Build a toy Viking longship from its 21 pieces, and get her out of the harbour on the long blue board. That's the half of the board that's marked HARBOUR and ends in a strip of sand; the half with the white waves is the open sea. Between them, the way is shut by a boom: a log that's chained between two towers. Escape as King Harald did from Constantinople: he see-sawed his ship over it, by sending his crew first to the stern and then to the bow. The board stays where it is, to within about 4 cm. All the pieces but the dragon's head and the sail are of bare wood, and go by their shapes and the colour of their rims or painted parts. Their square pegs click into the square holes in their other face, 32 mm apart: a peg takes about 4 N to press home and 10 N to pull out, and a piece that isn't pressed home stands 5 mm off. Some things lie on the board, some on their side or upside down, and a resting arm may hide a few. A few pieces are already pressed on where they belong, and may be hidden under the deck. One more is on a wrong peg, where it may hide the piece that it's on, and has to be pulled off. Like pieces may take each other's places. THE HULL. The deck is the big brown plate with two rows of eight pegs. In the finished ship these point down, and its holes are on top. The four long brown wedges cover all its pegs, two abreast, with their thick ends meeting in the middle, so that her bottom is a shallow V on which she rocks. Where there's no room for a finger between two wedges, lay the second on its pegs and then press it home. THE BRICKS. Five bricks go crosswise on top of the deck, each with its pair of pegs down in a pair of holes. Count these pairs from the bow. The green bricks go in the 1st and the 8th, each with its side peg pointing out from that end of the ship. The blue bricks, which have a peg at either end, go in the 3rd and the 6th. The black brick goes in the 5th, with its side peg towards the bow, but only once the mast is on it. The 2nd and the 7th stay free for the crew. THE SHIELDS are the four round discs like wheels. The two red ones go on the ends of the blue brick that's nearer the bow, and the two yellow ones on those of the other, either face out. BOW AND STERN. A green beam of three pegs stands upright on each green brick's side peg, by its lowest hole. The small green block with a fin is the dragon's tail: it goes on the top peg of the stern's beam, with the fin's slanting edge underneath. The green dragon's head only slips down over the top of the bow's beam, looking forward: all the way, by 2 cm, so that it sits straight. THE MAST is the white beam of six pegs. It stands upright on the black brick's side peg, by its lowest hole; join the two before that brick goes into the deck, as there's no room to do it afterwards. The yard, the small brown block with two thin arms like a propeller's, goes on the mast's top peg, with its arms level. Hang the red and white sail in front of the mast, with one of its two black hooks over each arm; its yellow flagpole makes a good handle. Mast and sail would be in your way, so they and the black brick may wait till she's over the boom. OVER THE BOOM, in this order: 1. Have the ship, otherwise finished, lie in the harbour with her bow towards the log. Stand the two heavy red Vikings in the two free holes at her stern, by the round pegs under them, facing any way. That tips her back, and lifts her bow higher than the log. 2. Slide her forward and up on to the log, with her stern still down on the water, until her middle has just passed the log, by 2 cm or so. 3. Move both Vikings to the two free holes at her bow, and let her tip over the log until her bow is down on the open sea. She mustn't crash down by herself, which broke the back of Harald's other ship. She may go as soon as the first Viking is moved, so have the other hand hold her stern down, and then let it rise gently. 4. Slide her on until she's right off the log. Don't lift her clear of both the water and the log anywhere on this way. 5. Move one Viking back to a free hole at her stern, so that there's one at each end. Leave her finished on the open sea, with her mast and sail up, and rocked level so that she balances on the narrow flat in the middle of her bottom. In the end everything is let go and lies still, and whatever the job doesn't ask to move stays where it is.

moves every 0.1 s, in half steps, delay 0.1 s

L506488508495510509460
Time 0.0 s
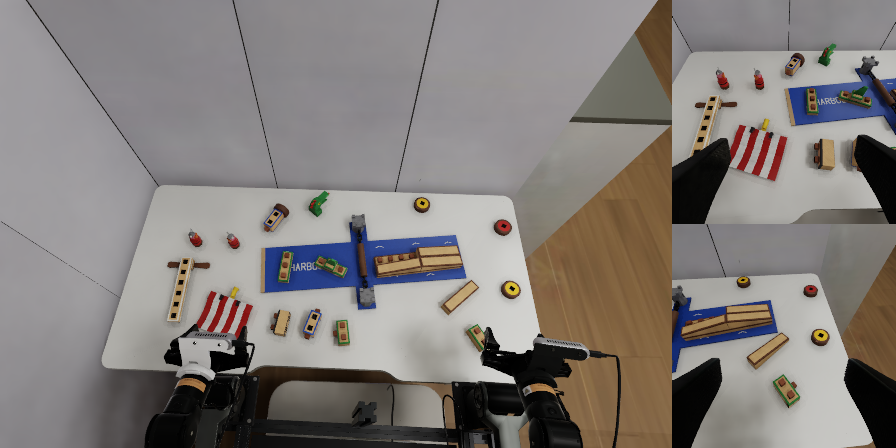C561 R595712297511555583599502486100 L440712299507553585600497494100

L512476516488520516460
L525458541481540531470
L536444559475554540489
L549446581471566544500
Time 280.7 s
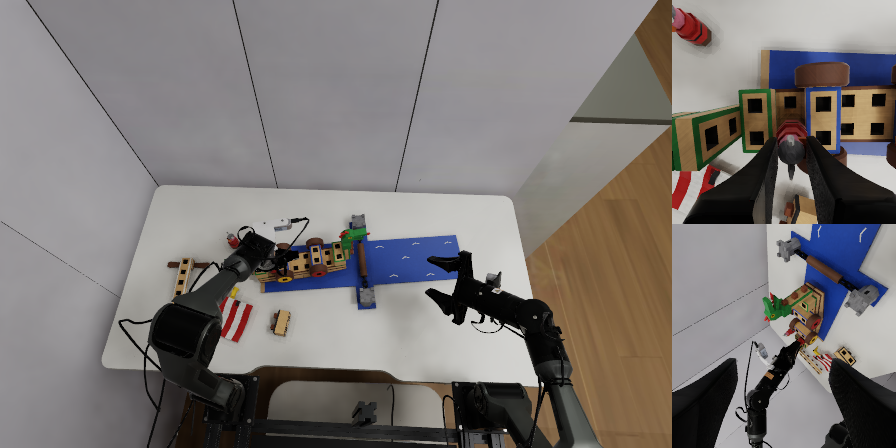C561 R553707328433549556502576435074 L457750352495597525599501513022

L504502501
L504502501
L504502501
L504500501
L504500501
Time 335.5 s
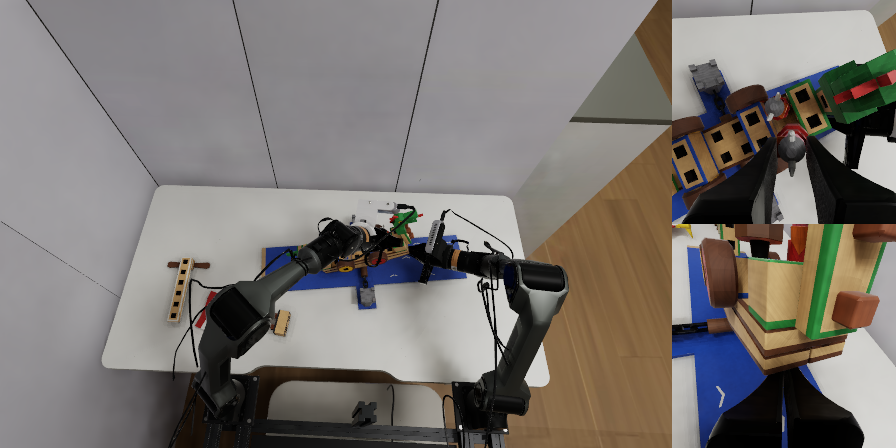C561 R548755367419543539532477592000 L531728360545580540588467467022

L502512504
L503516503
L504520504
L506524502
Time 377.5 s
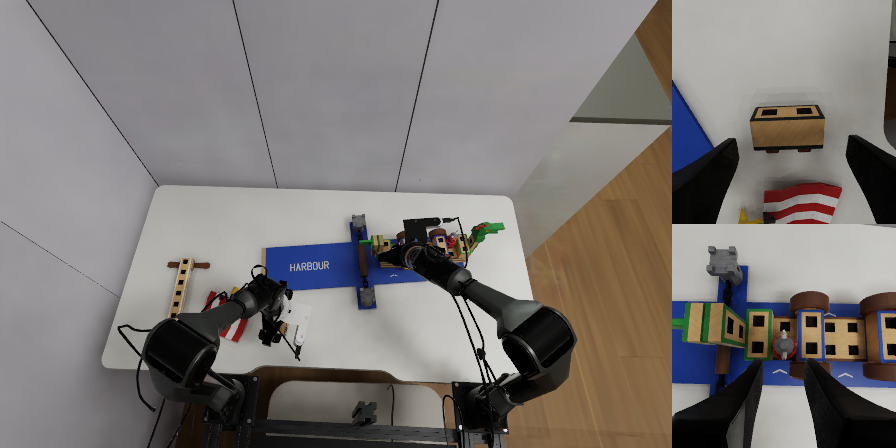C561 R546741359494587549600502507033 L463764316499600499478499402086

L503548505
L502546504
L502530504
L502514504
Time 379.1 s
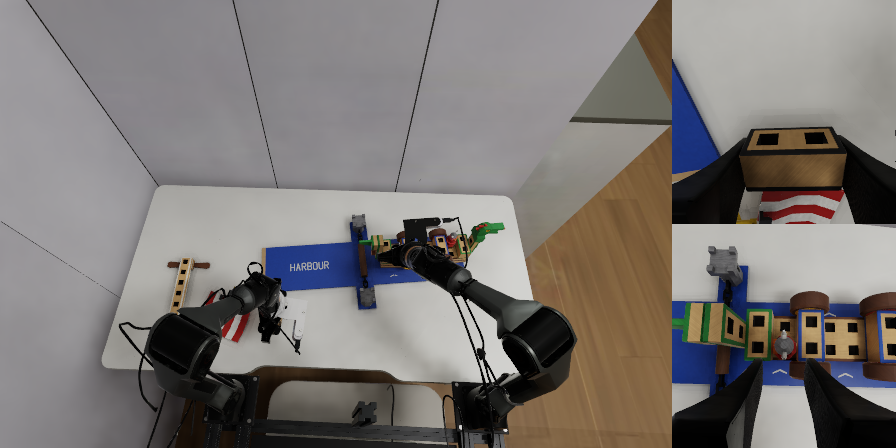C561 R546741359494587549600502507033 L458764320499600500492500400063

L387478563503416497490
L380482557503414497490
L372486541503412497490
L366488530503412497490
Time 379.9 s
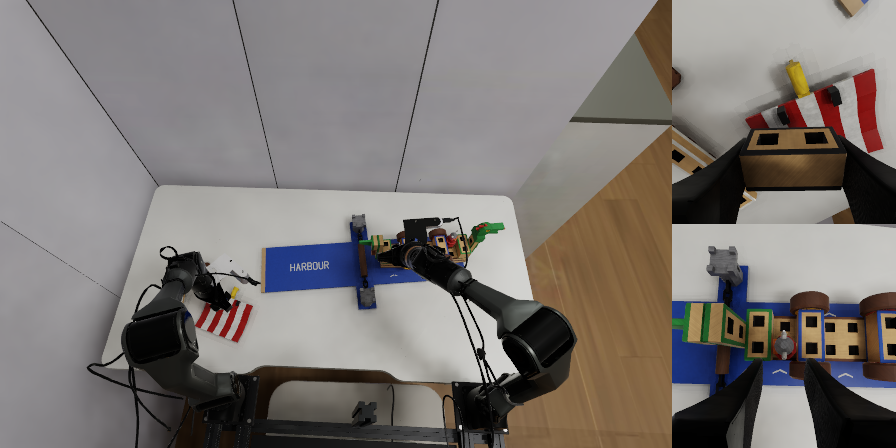C561 R546741359494587549600502507033 L416760331500600502579501439063

L360492461503414497490
L367494451503418497490
L406514462501440499490
L441532477501462499490
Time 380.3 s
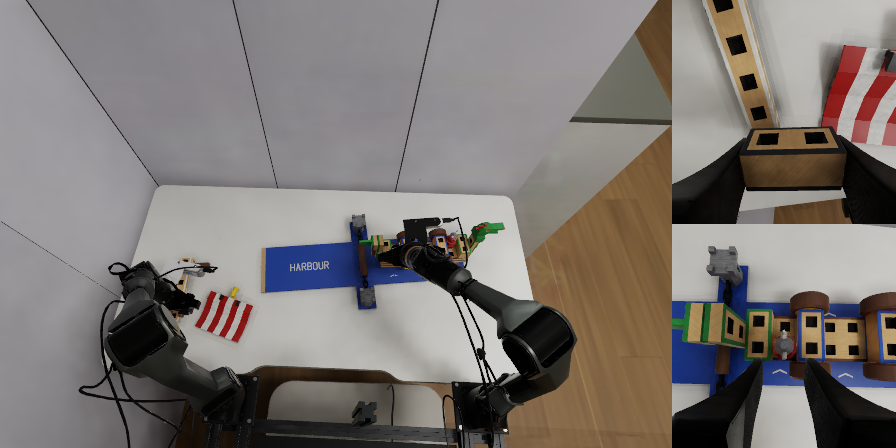C561 R546741359494587549600502507033 L394760324500600502598501482063

L473526494503482500490
L483512504504492501490
L493502505504496501490
L497500503
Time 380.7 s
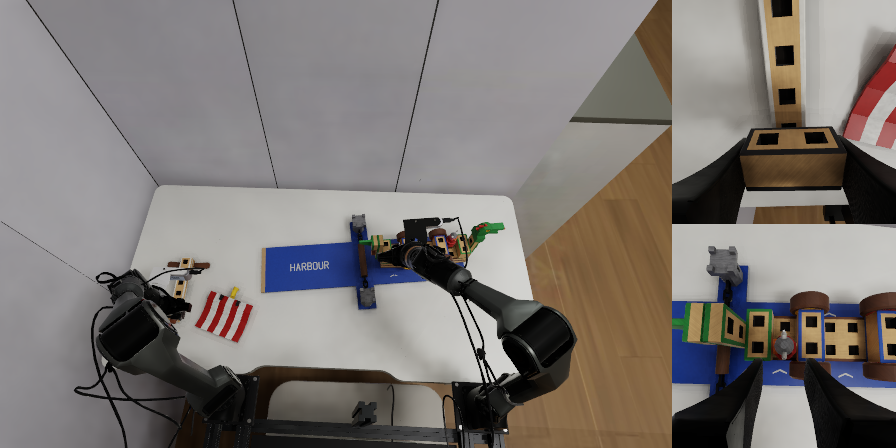C561 R546741359494587549600502507033 L389764321500600501600500493063

hold
hold
hold
hold
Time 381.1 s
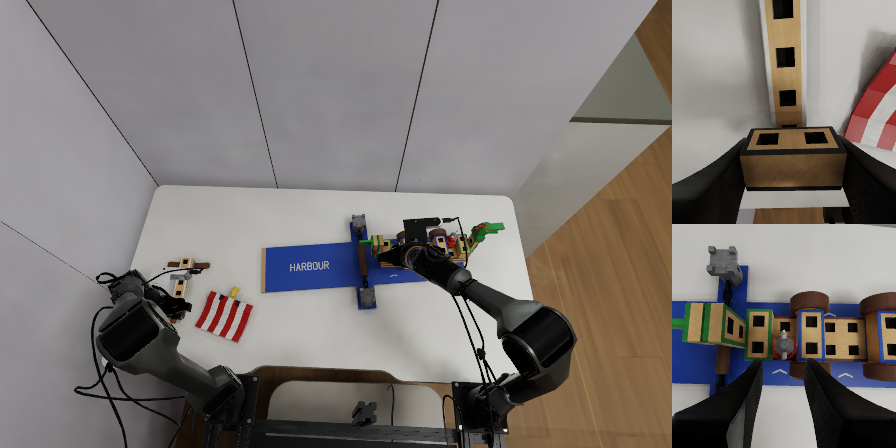C561 R546741359494587549600502507033 L389764322500600502600500493063

hold
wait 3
L499502501
L499504501
L499504501
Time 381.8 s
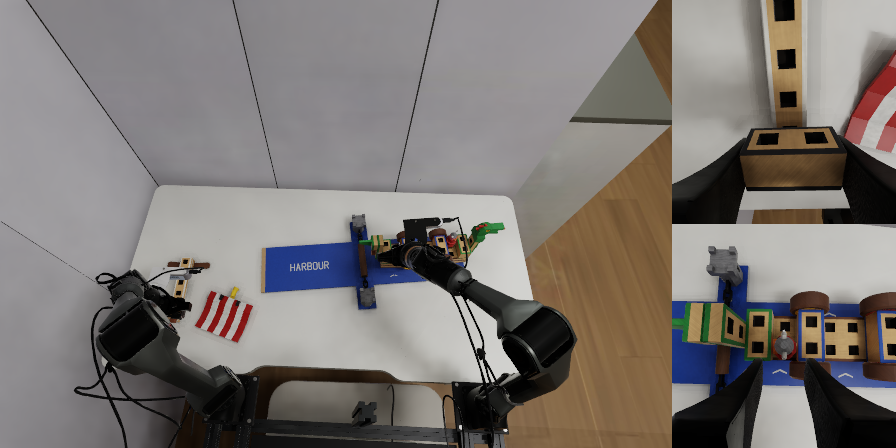C561 R546741359494587549600502507033 L389764322500600502600500494063

L499506501500498500490
L500508500
L500510500
L500512500
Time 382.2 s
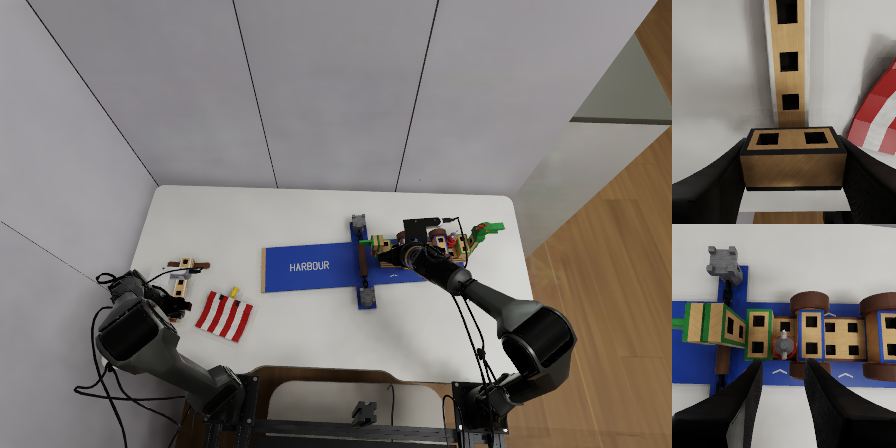C561 R546741359494587549600502507033 L388765322499600503600501494063

L501512499
L501510499
L501508499
L501506499
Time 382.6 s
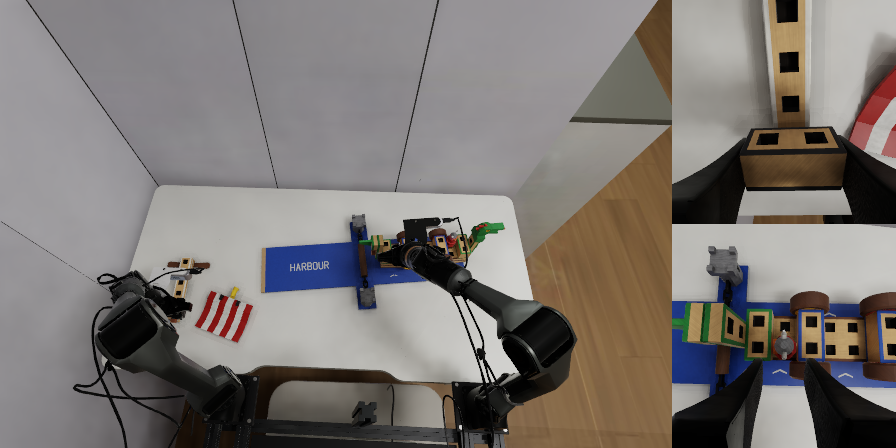C561 R546741359494587549600502507033 L388766322499600503600501494063

L501504499
L500504500
L500504500
L501504499
L501504499
L500504500
L500504500
L501502496
L502500494
L504500493
L502500491
L504502490
L505502488
L504502490
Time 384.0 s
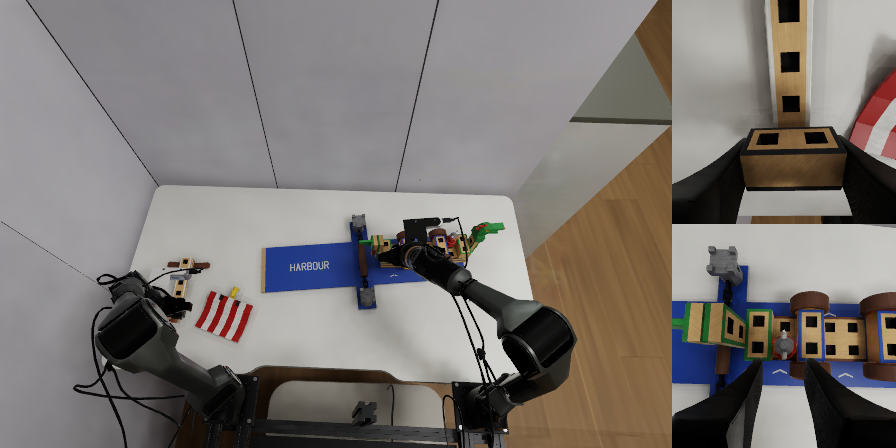C561 R546741359494587549600502507033 L388766322499600503600501495063

L504504490
L504504490
L504506493
L504506493
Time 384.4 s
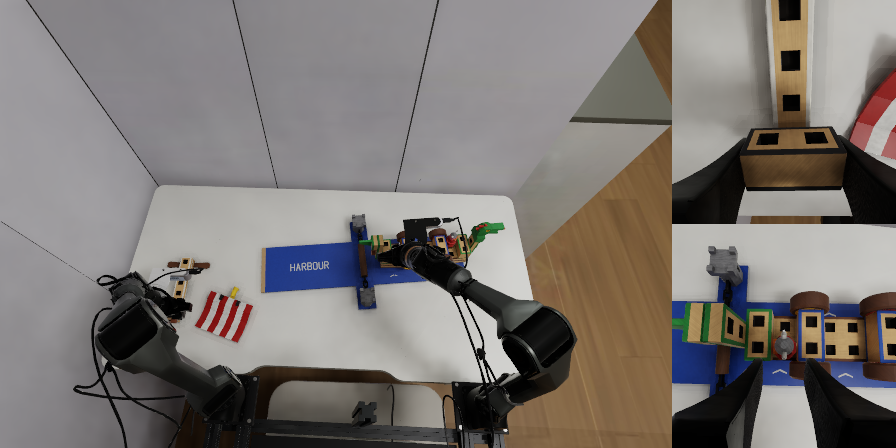C561 R546741359494587549600502507033 L389766322500600503600500496063

hold
L499496499
L499496499
L500496497
L499496499
L500496497
L500496497
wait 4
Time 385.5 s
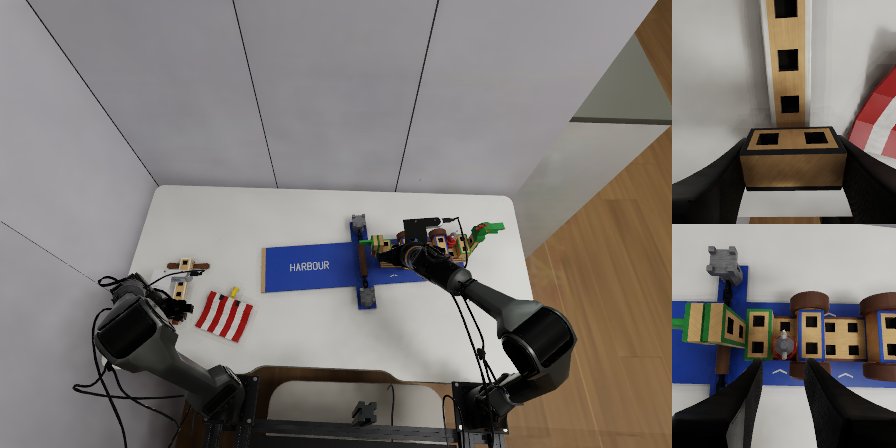C561 R546741359494587549600502507033 L389767321500600503600500495063

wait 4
L499502504
L499506507
L499506510
L499506510
L499506510
L499504513
L498502514
L499502516
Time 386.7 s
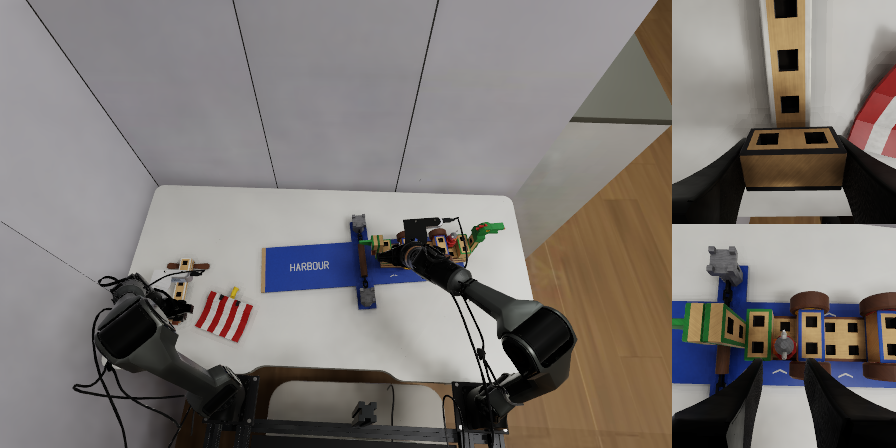C561 R546741359494587549600502507033 L389767321500600502600500495063

L498504514
L498506511
L499506510
L499506507
L499506507
L500506508
L499506510
L498506509
L499506507
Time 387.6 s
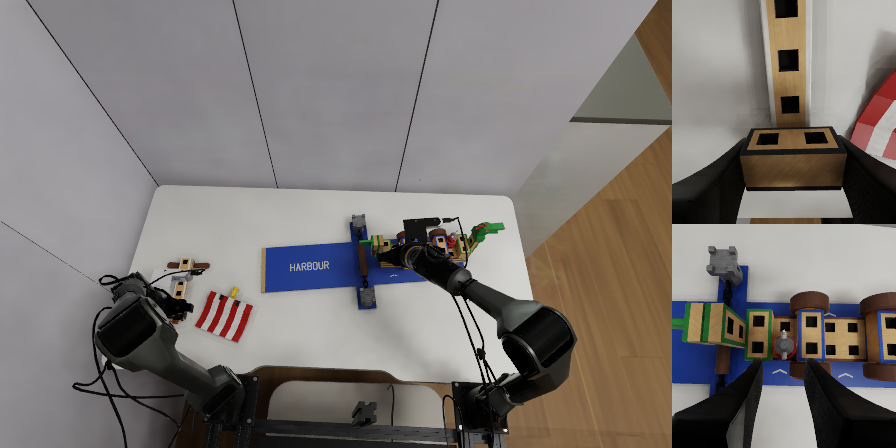C561 R546741359494587549600502507033 L389767322500600502600500495063

L499504507
L499502507
L500502506
hold
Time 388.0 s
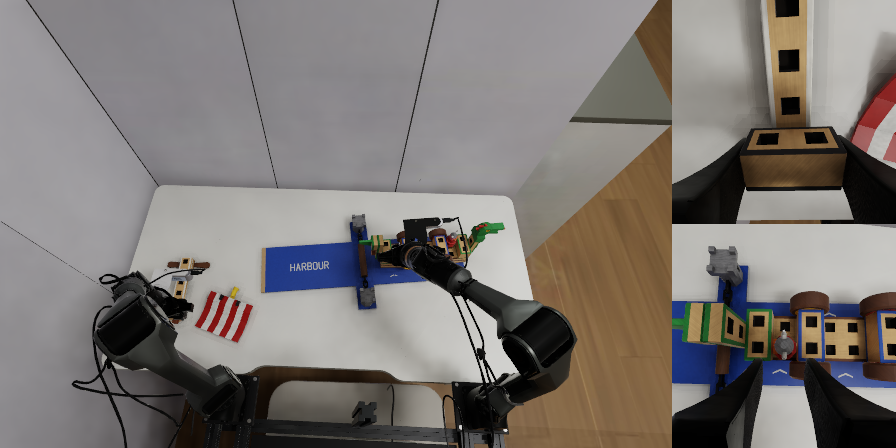C561 R546741359494587549600502507033 L389768322500600502600500495063

hold
hold
hold
hold
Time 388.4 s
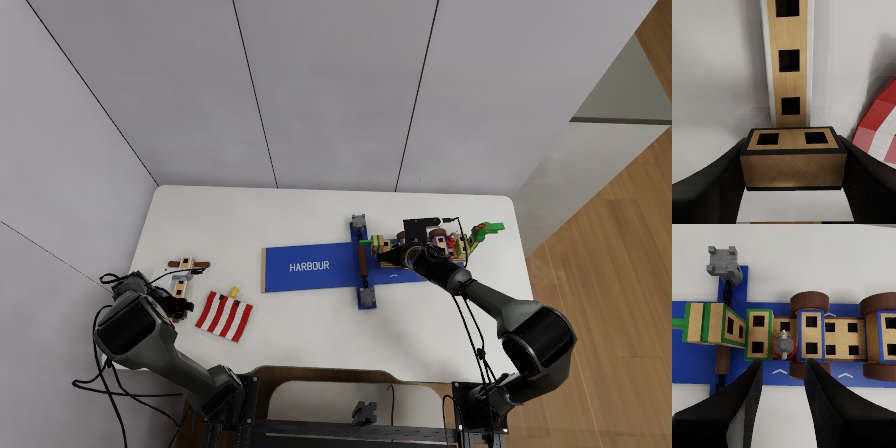C561 R546741359494587549600502507033 L389768323500600502600500495063

hold
L503502497
L505506494499500499490
L509512490496502496490
L512518487494504495490
L513518485494504495490
L515516484494504495490
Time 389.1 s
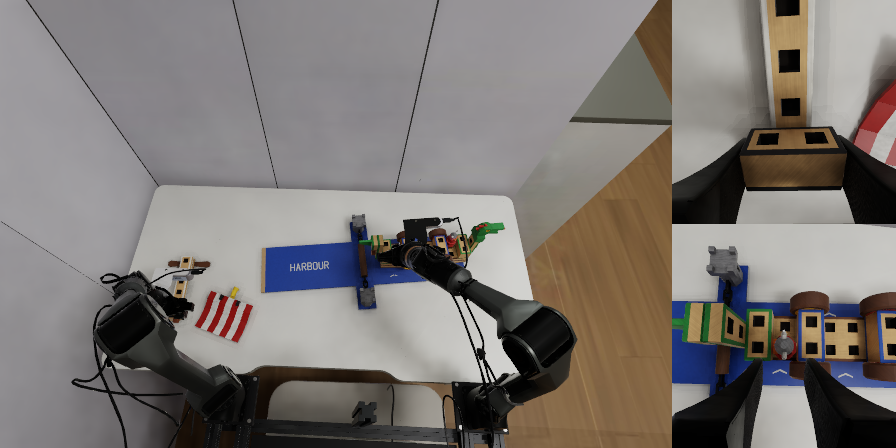C561 R546741359494587549600502507033 L389769323500600502600500495063

L515516484494498495490
L515516484494492495490
L513516485494494495490
L513516485494496495490
L508508491497498497490
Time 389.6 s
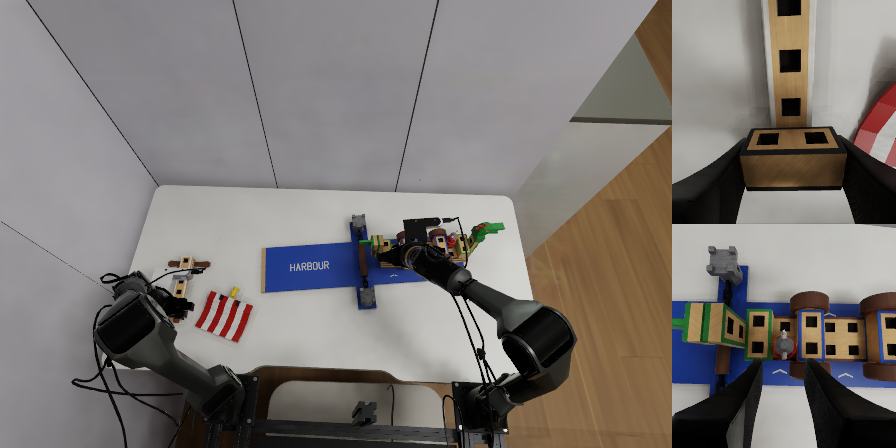C561 R546741359494587549600502507033 L389769323500600502600500496063

L503500497500502500490
L500500497
L499498499500500500490
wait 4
R493472502495498503521 L501472499
R486448504489494509521 L501446499
R462410498484482518510 L511436536511510515490
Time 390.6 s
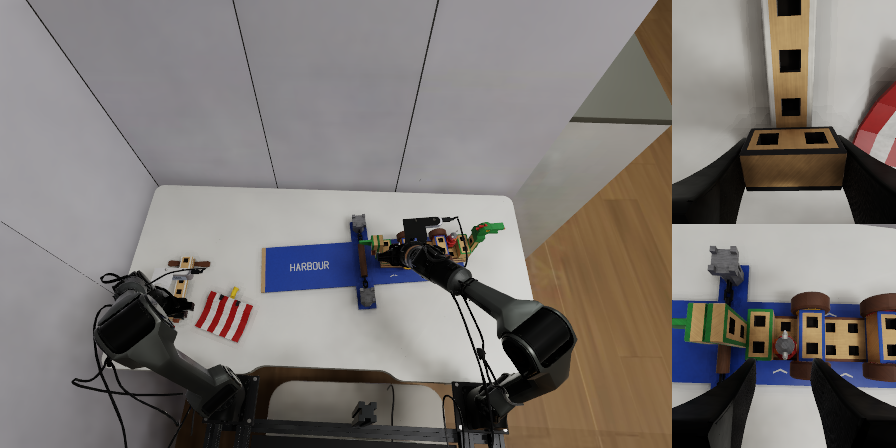C561 R546740359494588547600503508048 L389768323500600503600501496063

R443382489483470528500 L518438573522520530490
R426362477488458535500 L546456611537530536490
R417356467492450539500 L567474629547536537490
R418354459499444540500 L595478625554538527490
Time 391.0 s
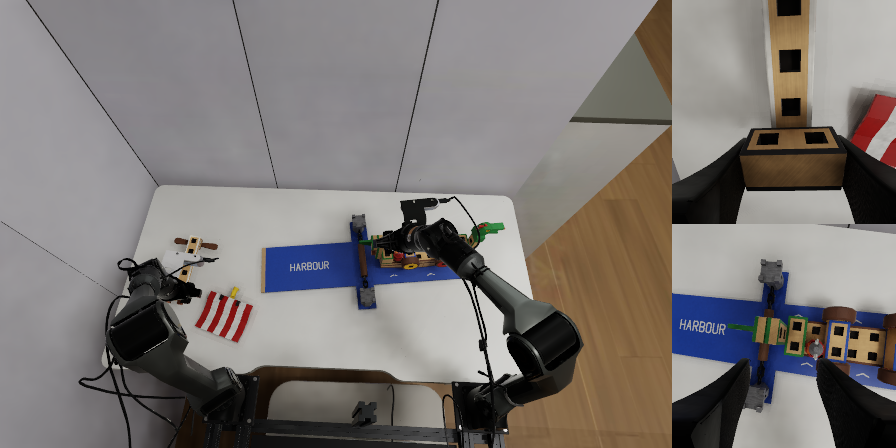C561 R537723359474589537596519521054 L394761337487598517597516484063

R419354455507442541500 L613474620556540518490
R424376459512446538500 L629464602554540508490
R427396465515452535500 L641458588554540500490
R437448481511468523500 L653454566549540490490
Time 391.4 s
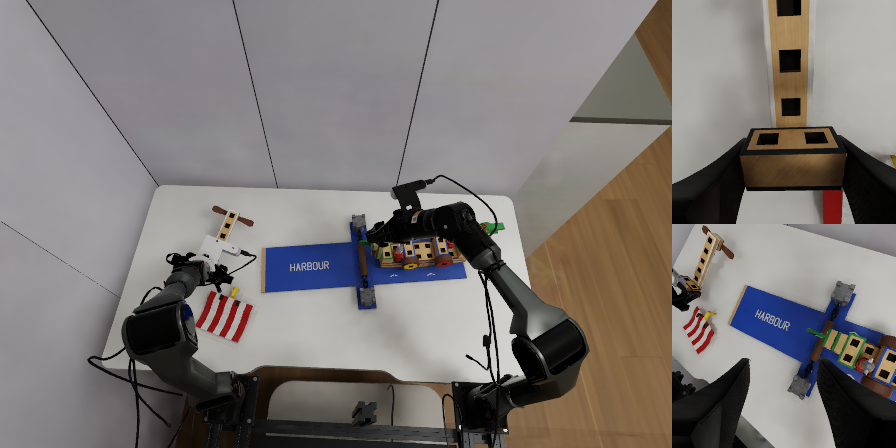C561 R524704354447580527580536548054 L414760356486587548589532468063

R447488496508482512500 L659454550547542483490
R466504502503492505500 L663450527541542478490
R479502503 L668448510538544472490
R487494499 L669446490534544468490
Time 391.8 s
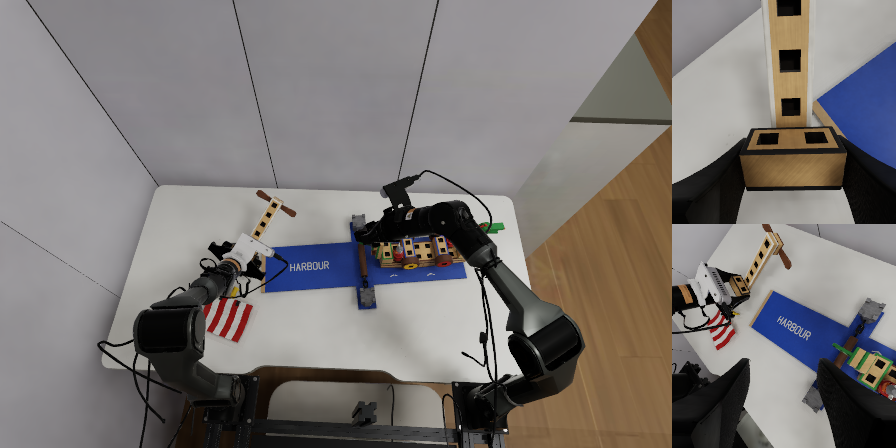C561 R518702353440576524573540556054 L441755364508573568583532455063

R489490498 L667446475531544466490
R489490498 L662444457525544463490
R490490496 L658442443520546462490
R491490498 L646442426516544461490
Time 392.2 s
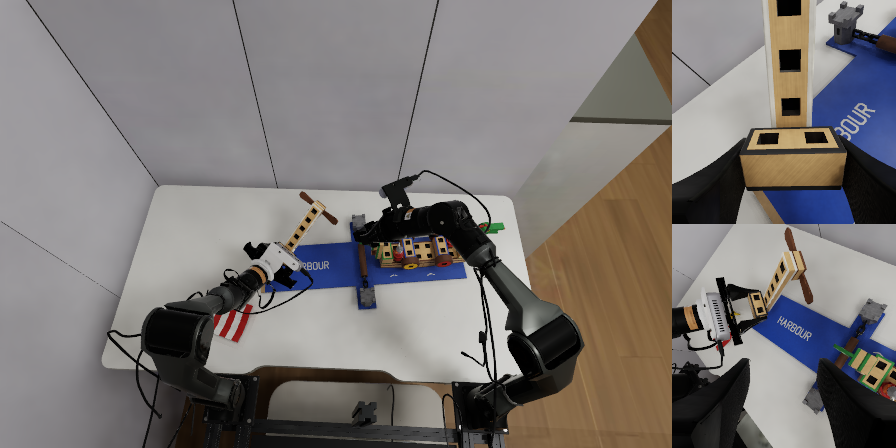C561 R517702353439576524572540557054 L469749359539559571575524438063

R494492500 L638444417513544461490
R497494500 L605450425508536467490
R499496501 L576456439506528473490
L539470465503516484490
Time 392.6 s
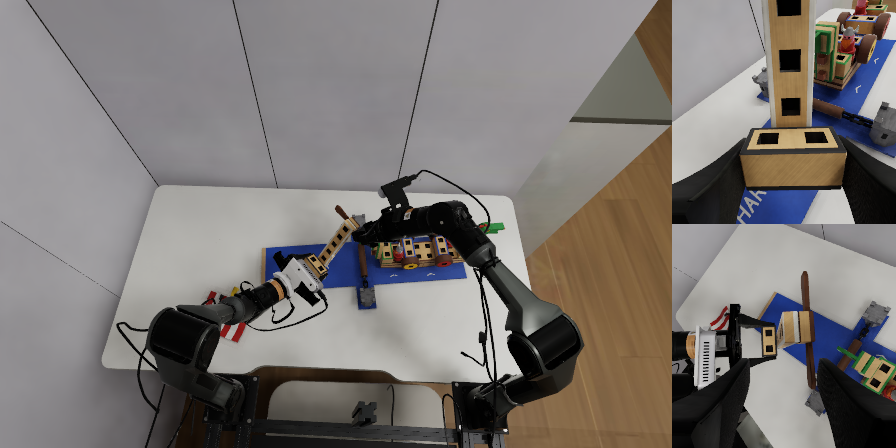C561 R516701353438575524571540557054 L491743347565545561562514423063

L516478482504506493490
L502484494
L497486497
L494486500
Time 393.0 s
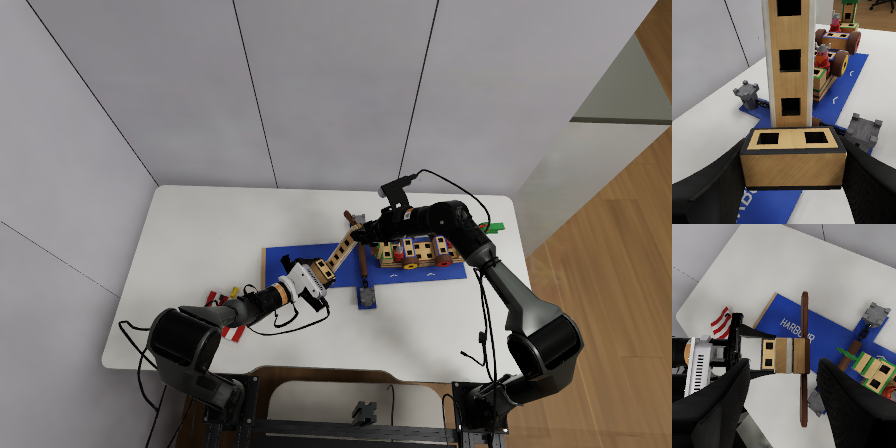C561 R516701353438575524571540558054 L495741343570542557558512420063

L494486500
L496490502
L496494502
L496498502
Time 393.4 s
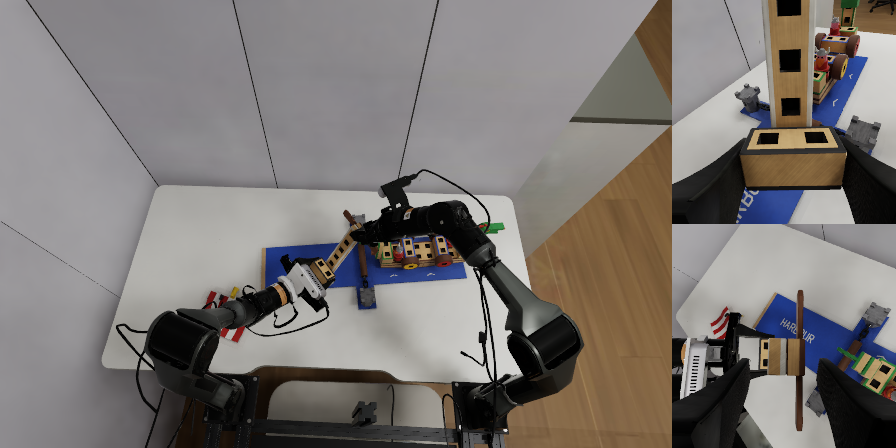C561 R516701353438575524571540558054 L495740343571541558559512420063

hold
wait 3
R489514503
R478526507
R469536510500502500500
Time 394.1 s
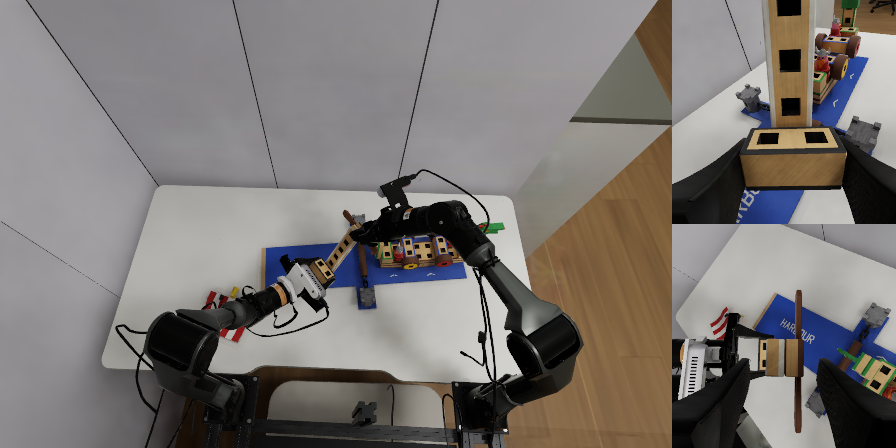C561 R515701353438575524571540558054 L494740343570541558559512420063

R469540510
R482532505
R494522500
R500512497499502499464
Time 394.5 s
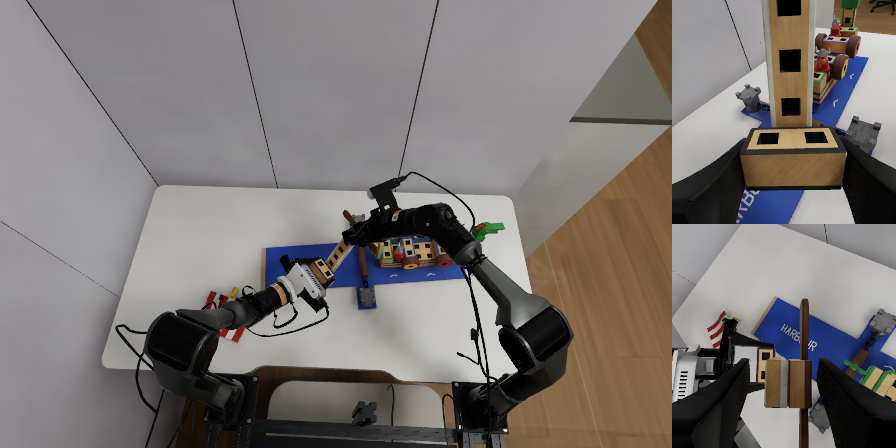C561 R511706355438574525571540558054 L494740343570541558559513420063

R501510496499500499464
R501510496499500499479
R502508494499500499488
R501508496499500499488
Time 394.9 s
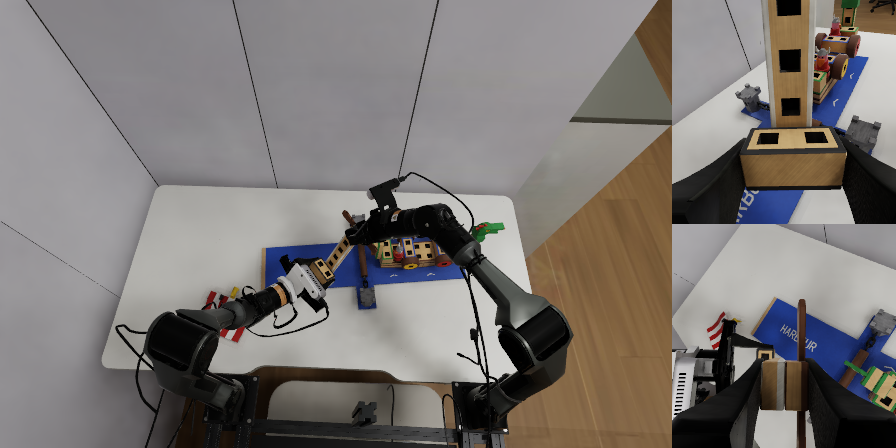C561 R511706355438574525571540558031 L494740343570541558559512420063

R501506496499500499488
R503504497 L502496504
R503504497 L502496504
R503504497 L503496503
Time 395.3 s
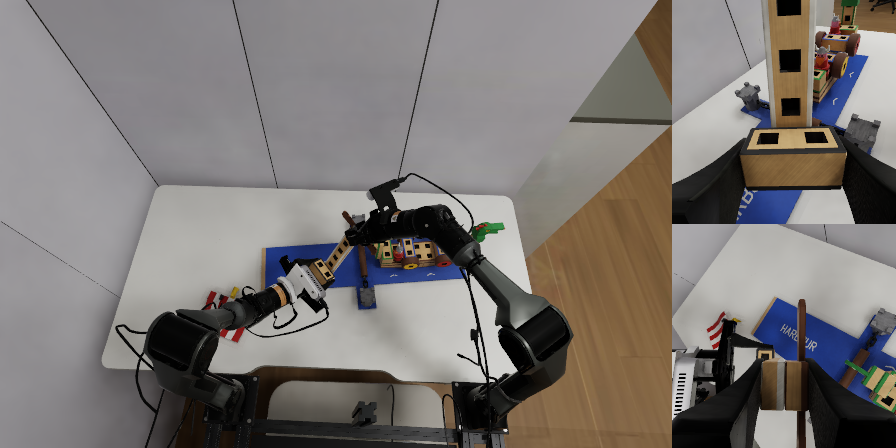C561 R511706355438574525571540558031 L494740343570541558559512420063

R503504497 L503496503
R501504499 L502496504
L500496503
L500496503
L501496501
L501496501
hold
L500498503
L500498503
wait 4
L501498501501500499516
L501498501501500499516
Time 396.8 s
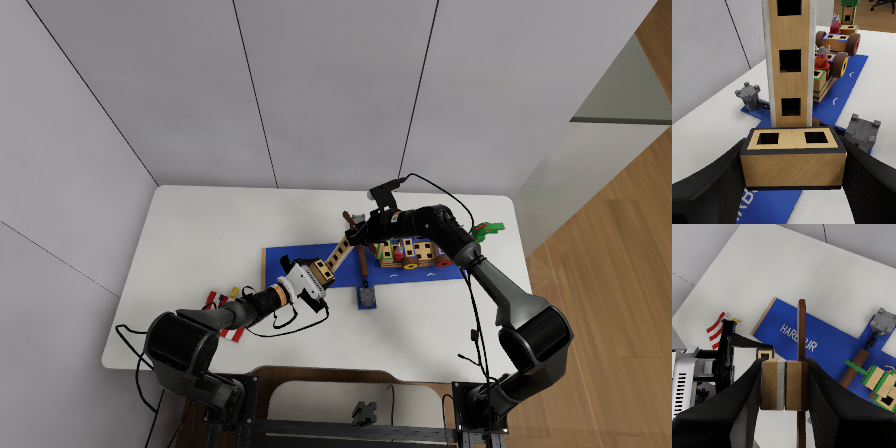C561 R511706355438574525571540557031 L494740343570541558559512420065

L500500500500500500511
R499492501 L496510496
R499490501 L494512495
R499492501 L494512495
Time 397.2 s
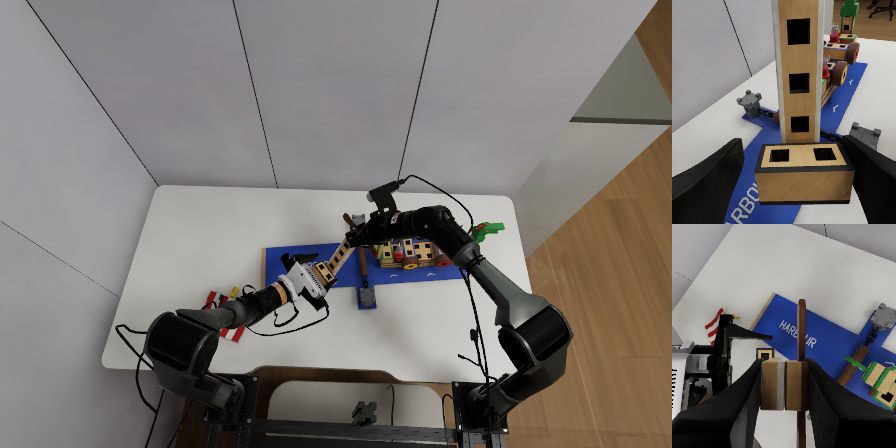C561 R511708355439575524572540557031 L495738344571539558559513420077

R499492501 L496512496
R499492501 L479502481
R499492501 L463492470
R499492501 L452486460
R500494503 L451484456
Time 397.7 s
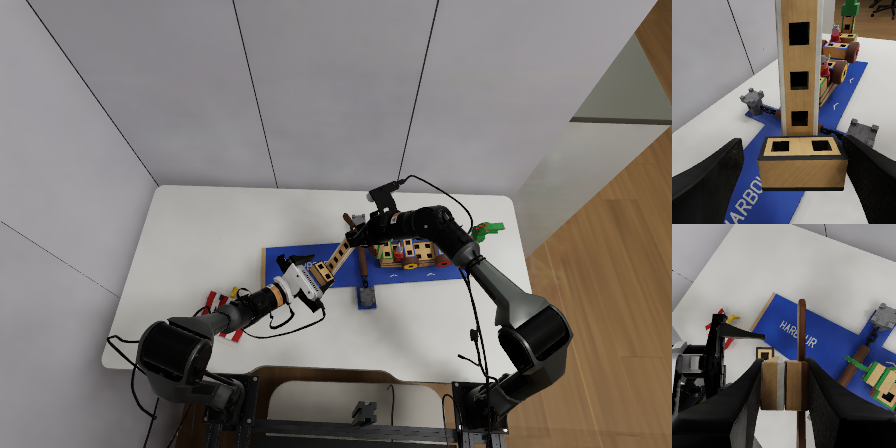C561 R511708355439575524572540557031 L492736342571539559559513421078

R510468509509504502490 L467494468
R521442519516508503490 L485504478
R553402537527518503490 L499510486
R579372549533526502490 L501510487
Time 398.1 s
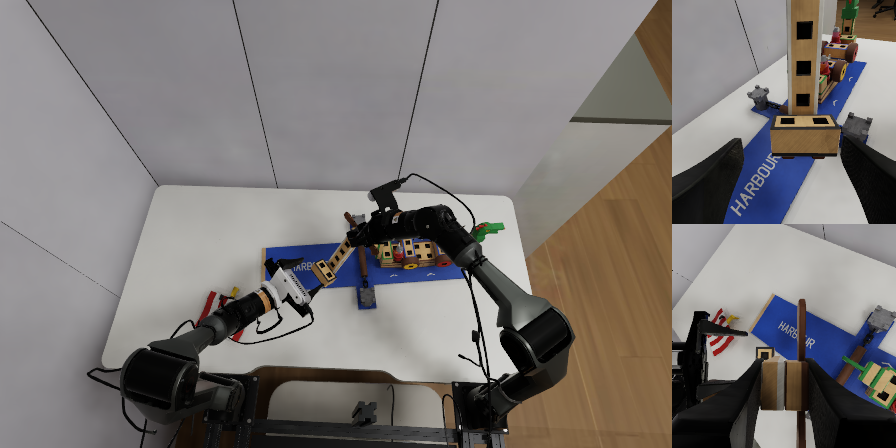C561 R512705355439575527572538558031 L486733339570539560560513421078

R618384560532538494490 L501510490
R642408563528546487490 L501510490
R659450559516552479490 L501510490
R669480557507556474490 L501506493
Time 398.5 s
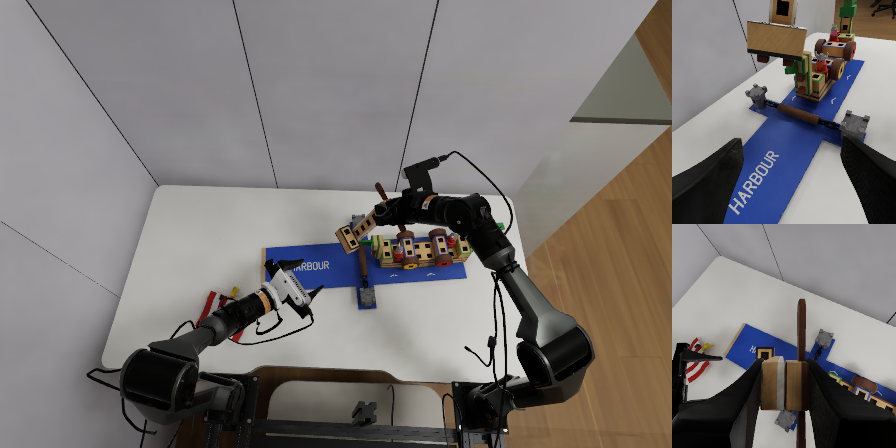C561 R531688364450572549584525548031 L486734338570540559560513421078

R664520547496554472490 L500504497
R658548539490552469490
R630580525480544471490
R607610515473536473490
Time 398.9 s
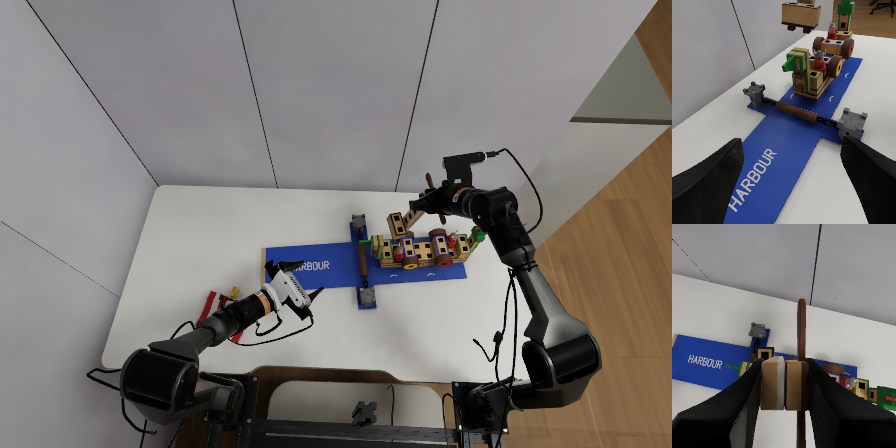C561 R558692370479579557597510522031 L486735337570540559559512420078

R567610509476522482490
R539598505485514490490
R519556506496508496490
R508520512
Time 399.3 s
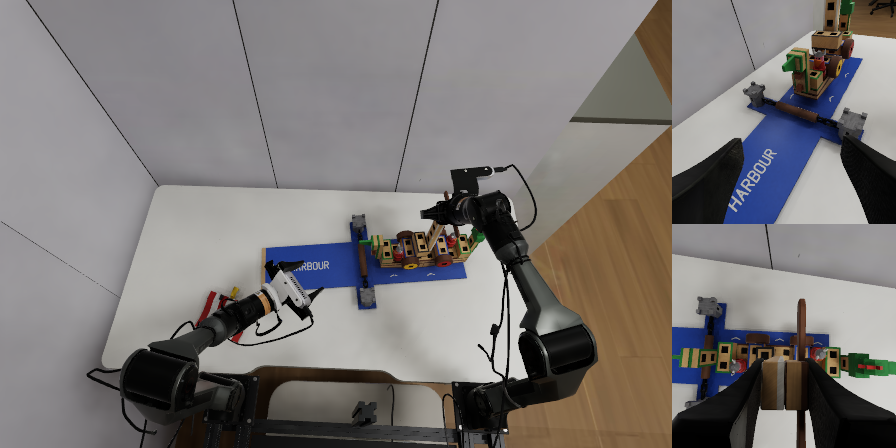C561 R568709370494588546600501510031 L486735337570540559559512420078

R504502514506504500490
R504498514506502500490
R505500512
R503500511
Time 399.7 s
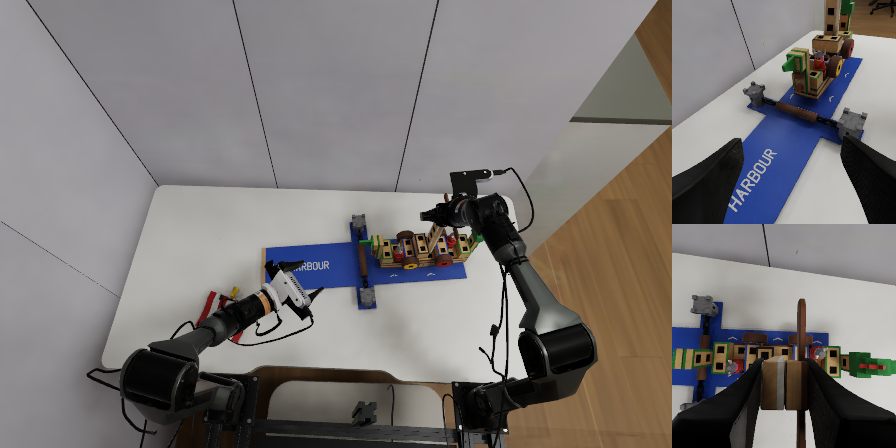C561 R569710370495588547600501509031 L486735337570540559559512420078

R503500508
R503502505
R501504501
hold
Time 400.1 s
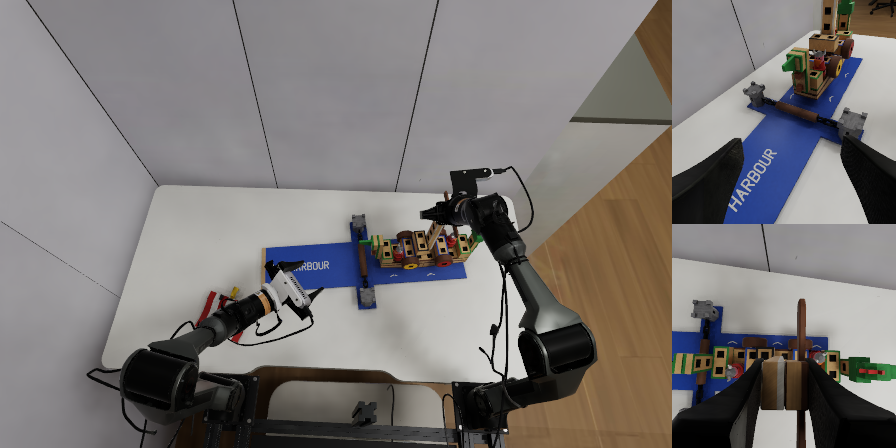C561 R569710371495587548600501509031 L486735337570540559559513420078

hold
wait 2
R501500501
R504502501
R506504502
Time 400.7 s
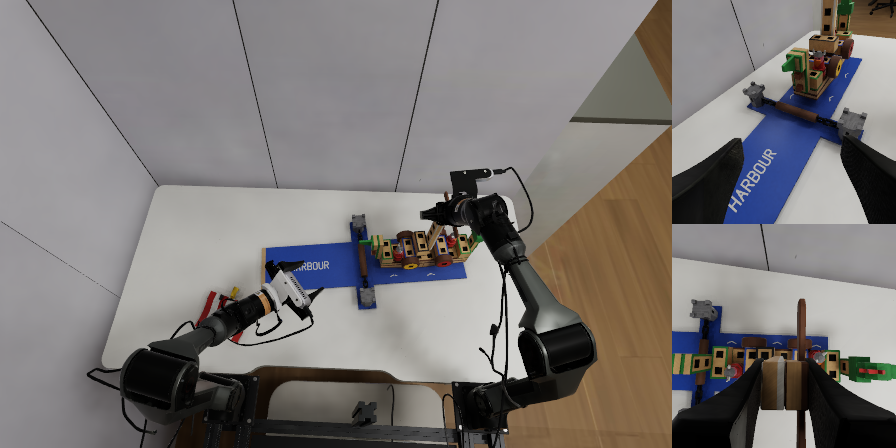C561 R569711371495587548600501508031 L486735337570540559559513420078

R506506502497502500490
R503506503
R500506500
R500504500
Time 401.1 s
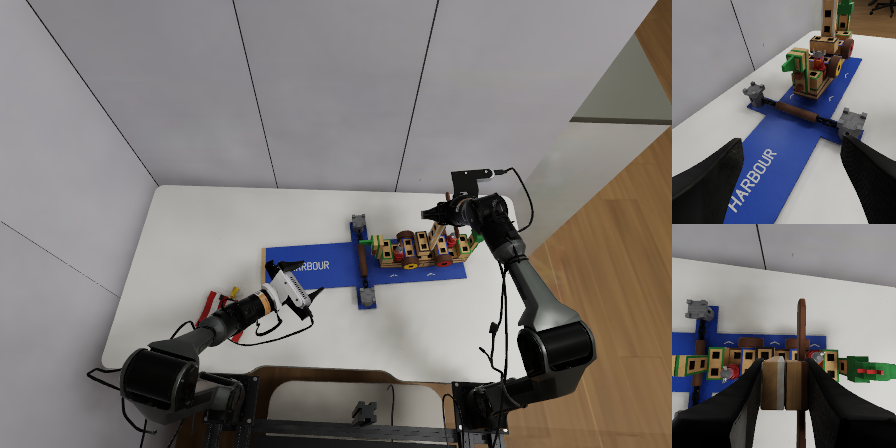C561 R570712372496588548600501507031 L486735337570540559559513420078

R499504499
R499508499
R499510499
R497510500
